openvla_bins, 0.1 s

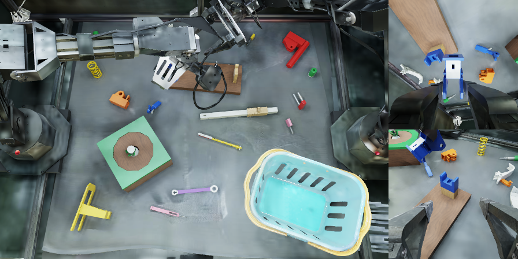R 18 -248 884, -83 54 17, -48 -83 28, 61. L -73 -164 814, -26 6 96, -49 85 -18, 28. Camera 862, -2 -32 -95

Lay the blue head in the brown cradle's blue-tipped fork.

128 128 128 128 128 128 255 126 122 130 122 133 115 0
